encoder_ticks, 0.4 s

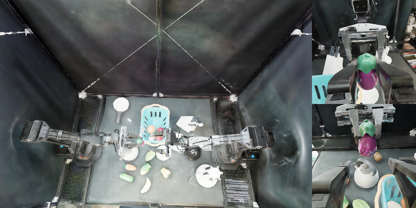R joints 0 -8 36 3 -17 -3, 2 27 275, 1 98 -18, 100 -1 1, 62. L joints -1 -31 58 -5 -25 7, 3 85 298, 1 -100 -2, -100 0 -1, 24. Camera -213 -3 1241, 42 1 -91, 2 -100 0
2051,1953,2452,2085,1860,2013,62,2035,1698,2704,1995,1764,2124,24

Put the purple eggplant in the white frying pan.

2055,1802,2595,2102,1873,1999,63,2100,1640,2717,1991,1869,2207,0
